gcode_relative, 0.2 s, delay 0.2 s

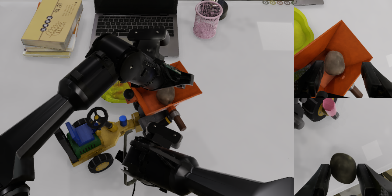R 246 -56 57, 23 -10 -97, -46 -89 -2, 38. L 407 -84 198, 40 -43 -81, -35 -89 29, 53. Camera 6 -37 726, 56 -1 -83, -1 -100 0

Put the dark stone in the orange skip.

T1 G91 G1 X0.0 Y0.0 Z0.0 A0.0 B0.0 C0.0 S0.0
T2 G91 G1 X0.0 Y-0.1 Z0.8 A0.0 B0.0 C0.0 S53.2
